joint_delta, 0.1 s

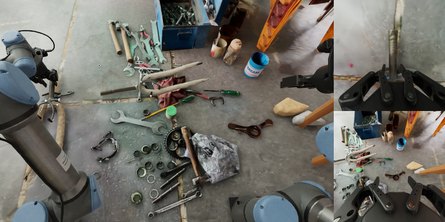R joints -73 -53 -113 -76 82 16, 370 -447 389, 48 0 -88, -1 -100 -1, 87. L joints -62 -123 -91 -56 90 18, 643 574 14, 0 0 -100, 16 -99 0, 48. Camera 12 -6 880, 47 -4 -88, -2 -100 4

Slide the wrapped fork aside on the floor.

L500497498505500499499
